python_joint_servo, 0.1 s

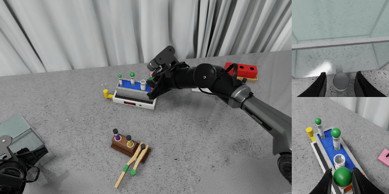R joints 20 104 -89 31 34 -42, 459 -35 146, 59 54 -61, 68 -73 1, 21. L joints 6 65 -33 39 24 -56, 288 391 62, 66 38 -65, 50 -87 0, 34. Camera 8 50 657, 60 -8 -80, -14 -99 0
right.servo_j([0.344, 1.819, -1.559, 0.544, 0.585, -0.733])
right.gripper.move(0.021)
left.servo_j([0.102, 1.131, -0.575, 0.689, 0.414, -0.972])
left.gripper.move(0.034)

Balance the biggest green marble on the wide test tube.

right.servo_j([0.353, 1.827, -1.546, 0.589, 0.534, -0.761])
right.gripper.move(0.015)
